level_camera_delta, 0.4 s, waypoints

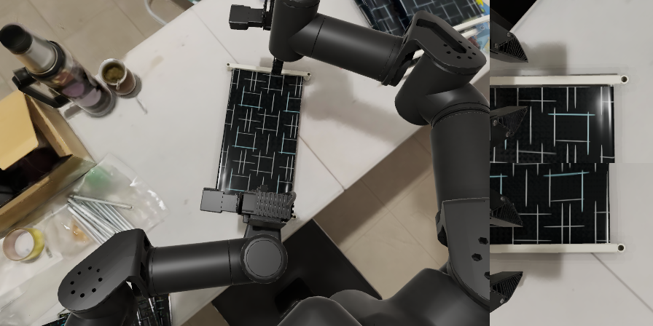R 90 787 426, 0 100 0, 13 0 99, 57. L 36 789 12, 0 100 0, 13 0 99, 57. Camera 872, 0 99 17, 100 0 0

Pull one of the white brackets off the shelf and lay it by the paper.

R480537496500499500471 L482541498501499500471
